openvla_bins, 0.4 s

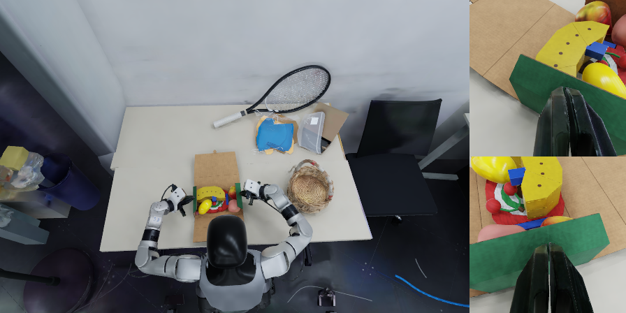R 30 169 1167, -81 12 58, 23 -84 49, 0. L -187 183 1155, 72 -21 66, 58 71 -41, 0. Camera 1174, -1 -50 -86

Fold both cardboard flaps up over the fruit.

123 132 135 127 122 116 0 133 132 136 129 134 138 0
